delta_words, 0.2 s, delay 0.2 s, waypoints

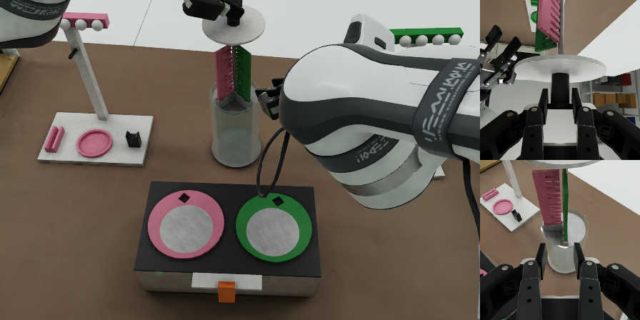R 56 467 484, -52 59 61, 77 1 64, 34. L -6 368 564, 80 58 14, -17 0 99, 31. Camera 733, 1 81 59, 100 -1 0

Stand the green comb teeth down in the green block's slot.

R left 34 down 34 away 52 tipaway 1 close 7 L tipaway 0 close 31
